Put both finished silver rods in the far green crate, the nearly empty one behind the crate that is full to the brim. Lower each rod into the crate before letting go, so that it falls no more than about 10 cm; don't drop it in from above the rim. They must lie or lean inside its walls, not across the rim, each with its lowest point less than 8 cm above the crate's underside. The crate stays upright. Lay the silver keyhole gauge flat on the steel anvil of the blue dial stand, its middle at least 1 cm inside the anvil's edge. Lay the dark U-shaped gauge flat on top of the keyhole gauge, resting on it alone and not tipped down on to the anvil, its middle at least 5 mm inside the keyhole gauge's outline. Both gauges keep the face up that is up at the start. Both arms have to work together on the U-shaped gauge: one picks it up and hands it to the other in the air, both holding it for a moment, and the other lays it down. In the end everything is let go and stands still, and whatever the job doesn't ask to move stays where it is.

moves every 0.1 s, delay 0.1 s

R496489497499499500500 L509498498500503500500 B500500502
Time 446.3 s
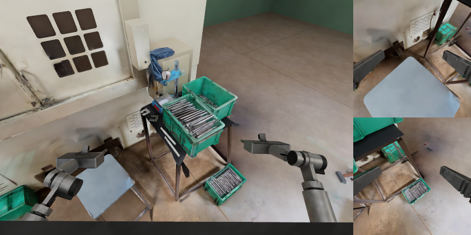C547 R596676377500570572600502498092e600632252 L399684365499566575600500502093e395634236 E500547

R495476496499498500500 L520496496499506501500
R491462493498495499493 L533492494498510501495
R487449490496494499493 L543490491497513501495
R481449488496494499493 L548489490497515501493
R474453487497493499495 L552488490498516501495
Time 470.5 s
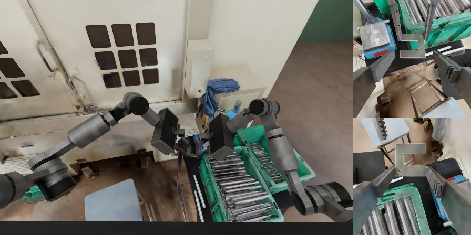C547 R525657347452588506513500599046e588619286 L512649348563578498495501400060e414605299 E500547

R498501513500520500490 L450514505500478499500
R497502517500526500490 L447521505500474499500
R499505519500529500490 L448523503500475499500
R501508520500530500490 L455519503500478499500
R504512519500530500490 L468515502500484500500
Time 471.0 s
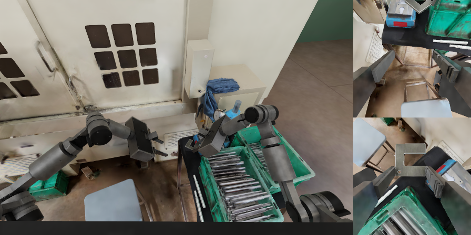C547 R524659357461588528559500581046e583623281 L485658350559577525539500408060e395620284 E500547

R506514518501530500490 L479510501500490500500
R508517517501530500490 L487506500500494499500
R510520517500529500490 L492504500500496500500
R512520516500529499490 L497501500
R513518515500529499490
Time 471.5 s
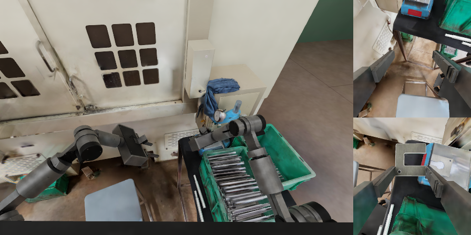C547 R529667366480587545592500540046e577625275 L479661351556576532549500413060e391625276 E500547

R520517515500517500490
R528517516500505500490
R525513513
R518508509
R511505506
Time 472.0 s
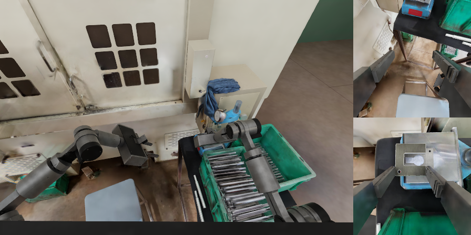C547 R540676373491588547598500519046e576625275 L479661351556576532549500413060e391625276 E500547

R507503504
R503502502
hold
hold
hold
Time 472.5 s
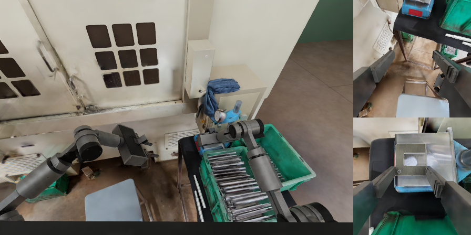C547 R542677374491588547598500519046e578625275 L479661351556576532549500413060e391625276 E500547

R501501500
R502503499
R501504499
R501504500
R500502500500500500514
R500500500500500500513
R500500500500500500508
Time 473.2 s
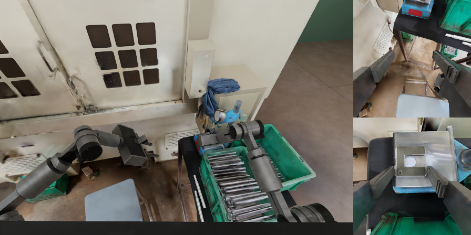C547 R543678375491588548598500519054e578625275 L479661351556576532549500413060e391625276 E500547

hold
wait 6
R500496498
R500493497
R493495496
R487496494
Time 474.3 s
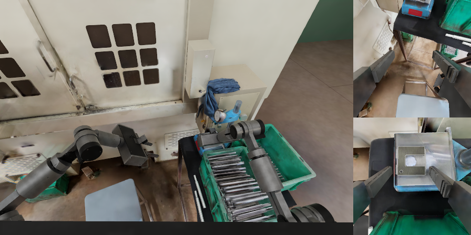C547 R542677374491587548598500519058e576625275 L479661351556576532549500413060e391625276 E500547

R473495488
R461494483
R454494476496501496500
R452494470492502491500
R456492466491501490492
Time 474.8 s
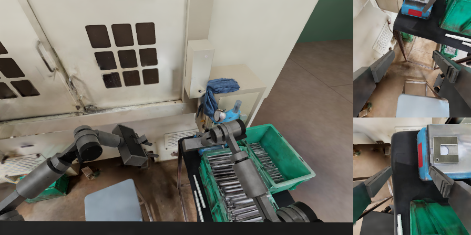C547 R522674362498591542598495517058e564622273 L479661351556576532549500413060e391625276 E500547

R463493463490501490492
R479496455491501491490
R494497450493501492493
R505500445493502492490
R511501442493502491492
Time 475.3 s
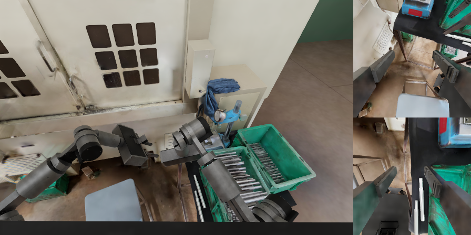C547 R514673337515595527597480516039e550617269 L479661351556576532549500413060e391625276 E500547

R513503441492502491490
R513502442492501492493
R512503443493501492490
R512504445493502492493
R512513460494502494495e506508486
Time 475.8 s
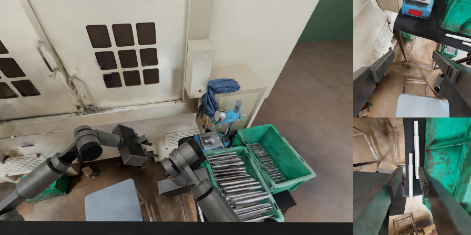C547 R521674306531594513593467517022e549622257 L479661351556576532549500413060e391625276 E500547

R511523473495501496500e510509492
R509523488496501498500
R506520498
R503513500
R502508500
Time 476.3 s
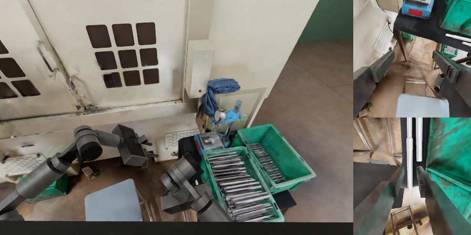C547 R525684299535593507592464517020e552625253 L479661351556576532549500413060e391625276 E500547

R501503500
hold
hold
hold
R503510503499501500500
R505520505
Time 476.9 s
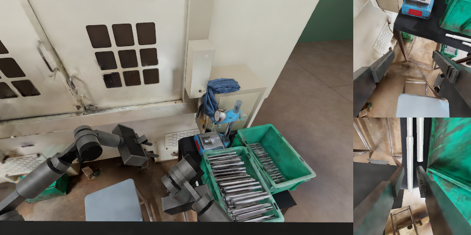C547 R526686299535593507592464517020e552625252 L479661351556576532549500413060e391625276 E500547

R506519503
R505514501
R503509500500501500495
R502505500500501500495
R501502500500500500491
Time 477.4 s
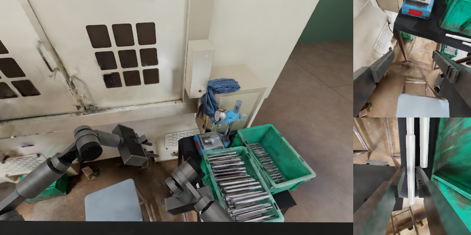C547 R528693301535593506592464516016e554626253 L479661351556576532549500413060e391625276 E500547

R500501500500500500492
R499500500500500500494
R500500500500500500495
R498490500500500500489
R497480500500500500489
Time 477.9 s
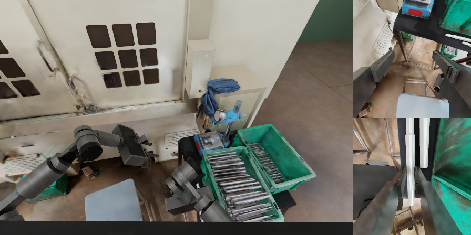C547 R528693301535593506592464516012e554626253 L479661351556576532549500413060e391625276 E500547

R497468503500499502489
R498459507500499503490
R498449510501500504490
R498442511501499505490
R501443512501499506490
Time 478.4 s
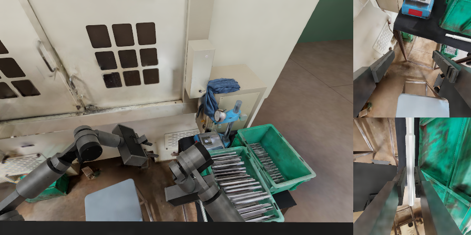C547 R527672303531595506593469517012e553623258 L479661351556576532549500413060e391625276 E500547

R504446513501499506490
R514457516500499505490
R523466519500499504490
R535478522499499504490
R543487524499499504490
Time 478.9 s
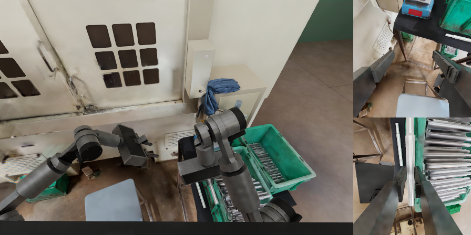C547 R536647313520598506596479520012e557619273 L479661351556576532549500413060e391625276 E500547

R551494526499499504490
R555499527499499504490
R556500527499499504490e536502515
R556500527498499504490e535499514
R555500527498500504490
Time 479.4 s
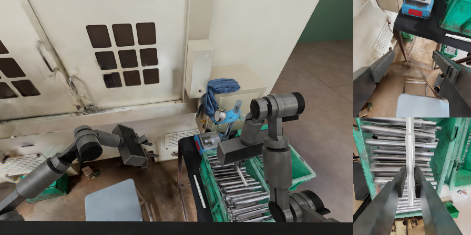C547 R562646326513599504596487523012e575619282 L479661351556576532549500413060e391625276 E500547

R556500528499499504490
R556499528499499504490
R556499527498499504490
R554500526499499504490
R553502525499499504490
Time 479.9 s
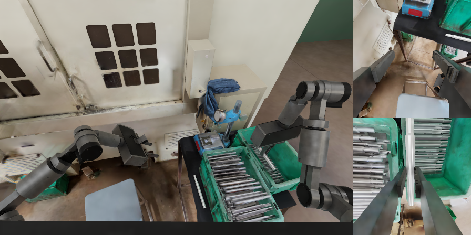C547 R595647342504600501596496526012e596615290 L479661351556576532549500413060e391625276 E500547

R544512521499499503490
R535521518499500503490
R522535511
R512547505
R504551501
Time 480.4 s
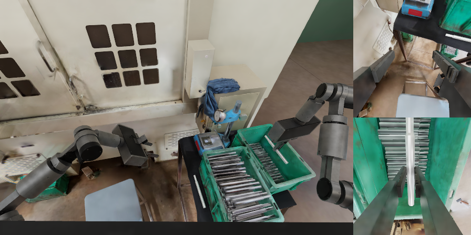C547 R611662351500600500596500527012e606614290 L479661351556576532549500413060e391625276 E500547

R500551499
R499539499
R499526499
R499515500
R499508500
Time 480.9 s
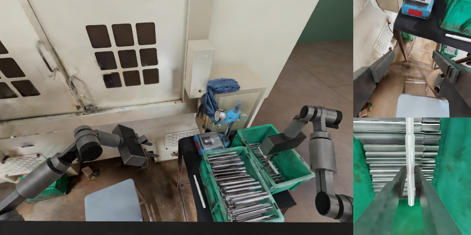C547 R611679351500600499596500527012e605619285 L479661351556576532549500413060e391625276 E500547

R500503500
hold
hold
hold
R500500500500500500514
R499500500500500500511
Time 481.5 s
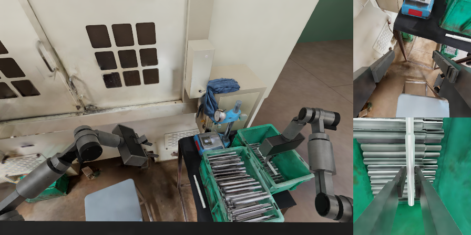C547 R611681351500600500596500527015e605619284 L479661351556576532549500413060e391625276 E500547

R500500500500500500507
hold
hold
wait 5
R500488500
R500476500
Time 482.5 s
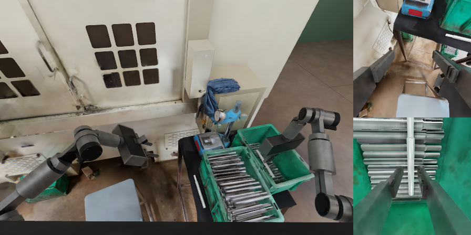C547 R611679350500600499596500527022e605618285 L479661351556576532549500413060e391625276 E500547

R500459501
R500447501
R495447499
R490449497
R478462493501500498500
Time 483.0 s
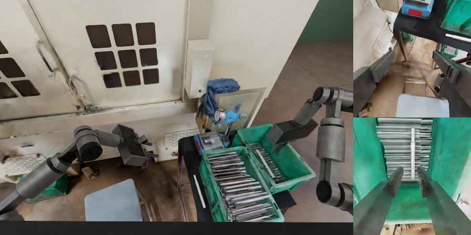C547 R609654350500600499596501527022e603614290 L479661351556576532549500413060e391625276 E500547

R467473489502500497500
R455486484502500496500
R447495481502500495500
R442499480501500496500
R441500480502500496500
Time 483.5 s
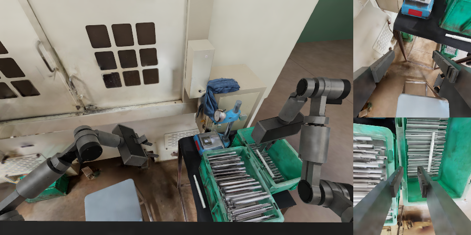C547 R584646341507600503596492526022e590615290 L479661351556576532549500413060e391625276 E500547

R442500479502500496500
R440500479502500496500
R441500479502500496500
R442500479502500496500
R442499479502500496500
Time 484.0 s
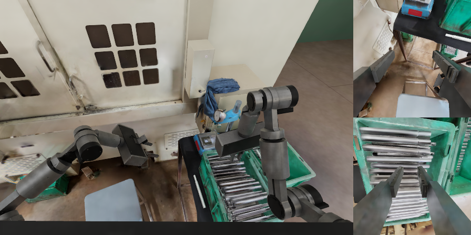C547 R556646331515599507596484524022e570617284 L479661351556576532549500413060e391625276 E500547

R441499479502500496500
R446504481502500496500
R452509483502500496500
R463521486502500493500
R472532488502499490500
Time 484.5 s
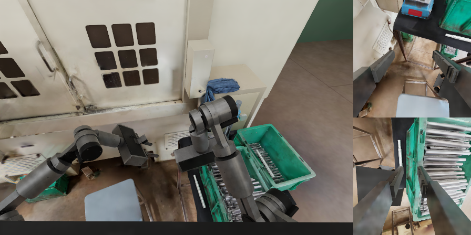C547 R528649321523597510594475522022e550614274 L479661351556576532549500413060e391625276 E500547

R486546492502499489500
R497555497502499488500
R503555498500500490500
R506551499499500494500
R507538501498500497500
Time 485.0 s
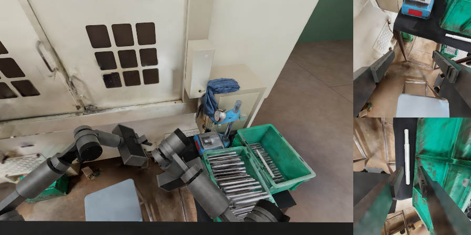C547 R523675318541590513588457522022e545615266 L479661351556576532549500413060e391625276 E500547

R506524501
R504514501
R503508501499501499500e504500507
R501503500e503499507
hold
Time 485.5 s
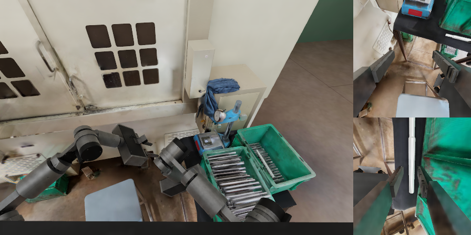C547 R526686318543589510587455522022e547615267 L479661351556576532549500413060e391625276 E500547

hold
hold
R505508501
R510516503501502501500
R508515502
R506512501
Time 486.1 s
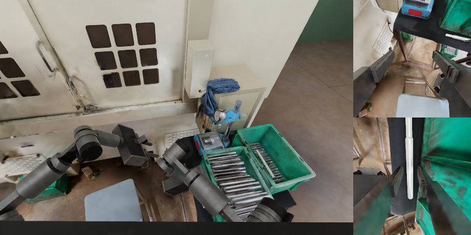C547 R528690319543589511587455521022e548616268 L479661351556576532549500413060e391625276 E500547

R504508501500500500495
R503505500500500499495
R501502500500500500490
R500500500500500500491
R501501500500500500494
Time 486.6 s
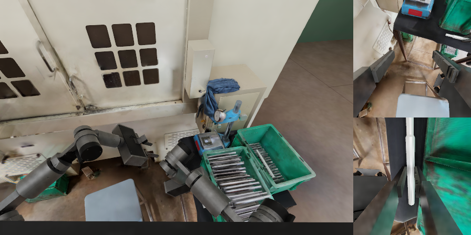C547 R529693320543590511587456520012e549617268 L479661351556576532549500413060e391625276 E500547

R500500500500500500494
R500500500499500500495
R500500500500500500505
hold
hold
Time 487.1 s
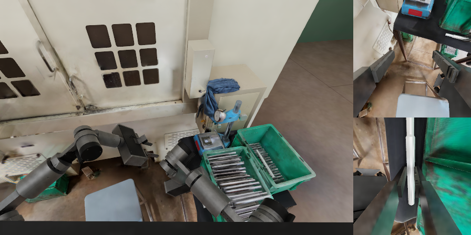C547 R529693320543590511587455521012e549617268 L479661351556576532549500413060e391625276 E500547

R498490500500500500490
R497481499
R497469500500500502490
R498460503500500504490
R498451503500499505490
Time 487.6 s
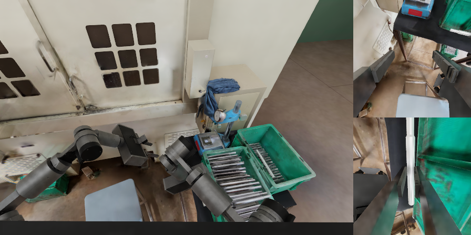C547 R528681320541591510588458521012e550617269 L479661351556576532549500413060e391625276 E500547

R498443504500499506490
R501444505500500507490
R504446506500500507490
R515456509500500506490
R523465512499500506490
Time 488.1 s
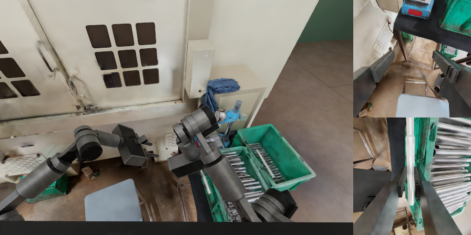C547 R531652322529595510593469522012e554615276 L479661351556576532549500413060e391625276 E500547

R535478515498500506490
R544486517498499506490
R552494518498499506490
R556499520498500506490
R558500520498500506490
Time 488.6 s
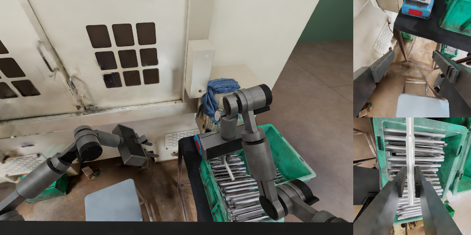C547 R555646332518598506595481524012e570615286 L479661351556576532549500413060e391625276 E500547

R559500520498500506490
R558500520498500505490
R558500519498500505490
R556501519498499506490
R554503519498499506490
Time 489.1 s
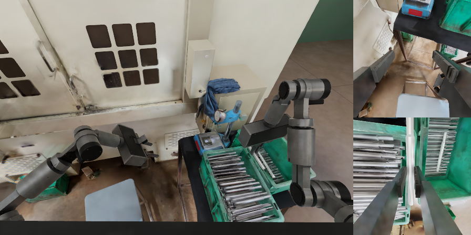C547 R585646342506600502596493527012e592615291 L479661351556576532549500413060e391625276 E500547

R544513515498500505490
R535522512498500504490
R522536507
R511547503
R504551500
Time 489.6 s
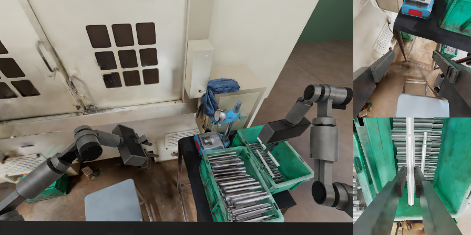C547 R601661349501600500596499527012e603616289 L479661351556576532549500413060e391625276 E500547

R500550499
R499538498
R499525499
R499514500
R499508499
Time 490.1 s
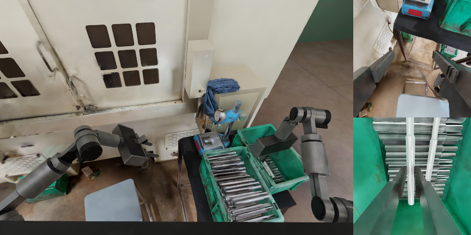C547 R602679348501600500596499527012e602621283 L479661351556576532549500413060e391625276 E500547

R500504500
hold
hold
hold
R500500500500500500514
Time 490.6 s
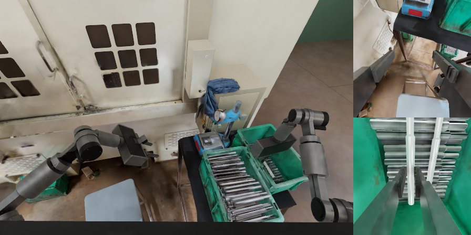C547 R601680348501600500596499527012e602621282 L479661351556576532549500413060e391625276 E500547

R500499500500500500511
R500500500500500500507
hold
hold
hold
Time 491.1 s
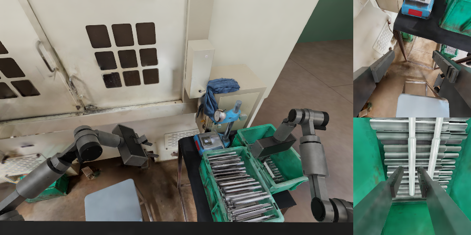C547 R601680348501600500596499527022e602621282 L479661351556576532549500413060e391625276 E500547

R500488500
R500476500
R500460501
R500449501
R500447501
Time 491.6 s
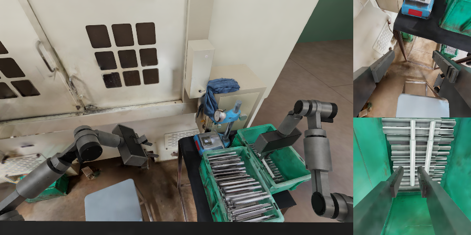C547 R601665348500600499596500527022e603618287 L479661351556576532549500413060e391625276 E500547

R500449500
R501463501
R500475501
R500485500
R500491500
